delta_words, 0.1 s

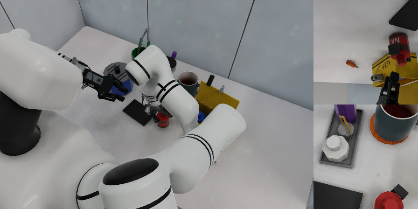R 12 722 493, 13 95 28, 92 0 -40, 32. L -110 636 503, 88 41 -24, 27 0 96, 27. Camera 835, 0 81 59, 100 0 0

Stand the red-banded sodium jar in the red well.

R right 6 down 24 away 16 tipaway 0 open 1 L right 0 close 1
